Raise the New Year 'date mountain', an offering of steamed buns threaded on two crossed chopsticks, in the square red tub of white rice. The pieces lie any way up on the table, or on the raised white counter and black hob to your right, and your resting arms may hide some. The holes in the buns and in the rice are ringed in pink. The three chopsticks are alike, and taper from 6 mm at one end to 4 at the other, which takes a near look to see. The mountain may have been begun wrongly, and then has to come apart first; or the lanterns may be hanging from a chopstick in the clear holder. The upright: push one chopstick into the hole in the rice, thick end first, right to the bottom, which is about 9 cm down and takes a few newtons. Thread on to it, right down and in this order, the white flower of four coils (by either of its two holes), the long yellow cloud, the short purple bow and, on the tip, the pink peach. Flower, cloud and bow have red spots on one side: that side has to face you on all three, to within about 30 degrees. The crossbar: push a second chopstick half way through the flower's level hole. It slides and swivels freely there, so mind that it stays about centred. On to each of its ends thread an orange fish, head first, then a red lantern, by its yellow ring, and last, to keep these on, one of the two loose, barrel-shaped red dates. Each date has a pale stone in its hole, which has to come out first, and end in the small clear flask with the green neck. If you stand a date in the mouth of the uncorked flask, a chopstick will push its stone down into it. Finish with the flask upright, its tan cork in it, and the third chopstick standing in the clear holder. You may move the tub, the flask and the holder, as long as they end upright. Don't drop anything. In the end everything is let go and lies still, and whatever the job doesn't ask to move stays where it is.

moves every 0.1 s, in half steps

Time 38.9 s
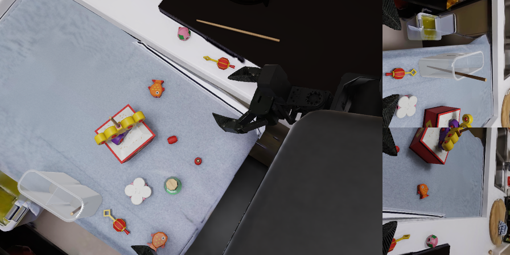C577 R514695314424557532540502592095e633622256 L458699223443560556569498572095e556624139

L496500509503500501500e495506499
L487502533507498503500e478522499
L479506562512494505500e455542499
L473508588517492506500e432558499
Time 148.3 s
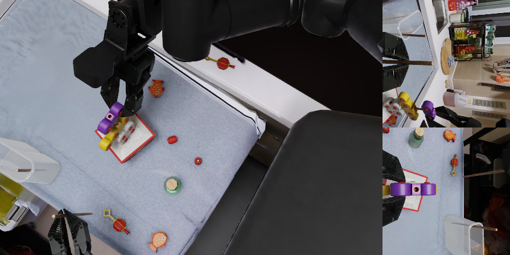C577 R463677298471586458417499555022e560630334 L440669248465517592593501536005e525636132

R500514500
R500514500
R500514500
R502514499
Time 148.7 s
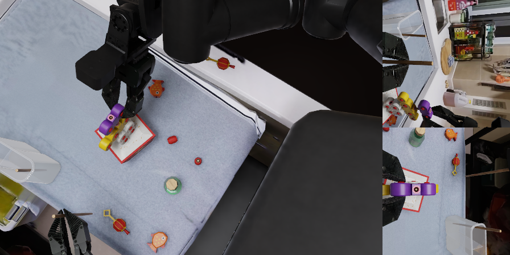C577 R462680298471586458417499555022e561631333 L440669248465517592593501536005e525636132

R502514499
R500514500
R500512500
R500512500
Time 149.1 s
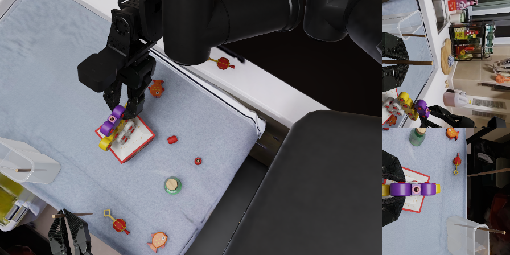C577 R462683298471586458417499555022e561631333 L440669248465517592593501536005e525636132

R500514500
R500514500
R502508499
hold
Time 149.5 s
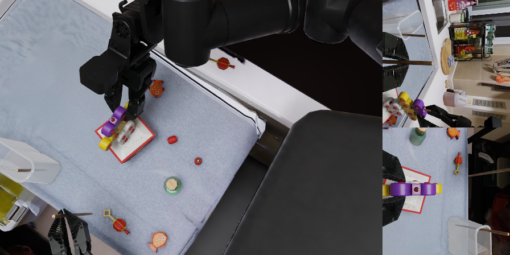C577 R462685298472586458417499555022e562632332 L440669248465517592593501536005e525636132

hold
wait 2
R500500500499500503537
R500500500499500503537
R501498502500500500533
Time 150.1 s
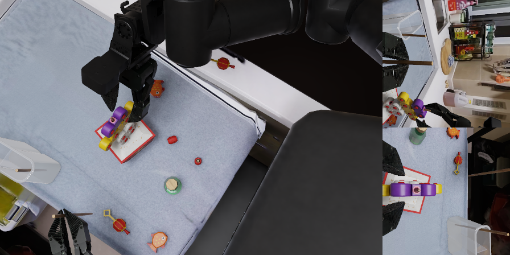C577 R462685298471586458417498555048e563632332 L440669248465517592593501536005e525636132

R501498502500500500516
hold
hold
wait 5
R504486507
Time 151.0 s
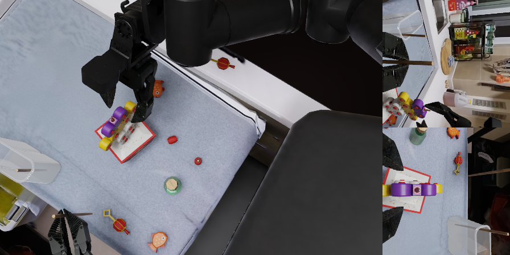C577 R463684298471586458417499555058e563632333 L440669248465517592593501536005e525636132

R508472514
R511460522
R513452525
R508462521
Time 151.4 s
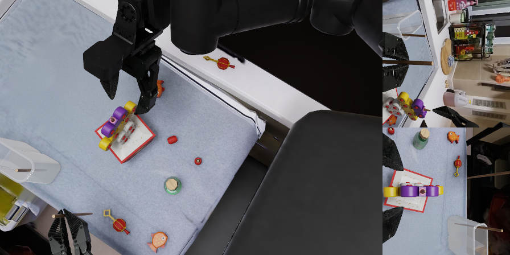C577 R465677301471586458417499555058e565629335 L440669248465517592593501536005e525636132

R504476514
R501490506
R499494503
hold
